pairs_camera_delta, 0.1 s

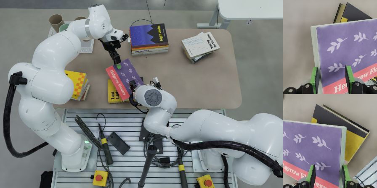R -42 -13 1148, -24 -10 97, 41 89 19, 46. L -138 -171 1214, 24 74 63, 42 51 -75, 46. Camera 1171, 0 -40 -92

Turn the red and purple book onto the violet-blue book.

R: position x=+13 y=-38 z=-10 rotation rx=+0.5 ry=-2.9 rz=-3.7 grip=-1 | L: position x=+11 y=-13 z=-16 rotation rx=-1.8 ry=-1.0 rz=-3.9 grip=-1
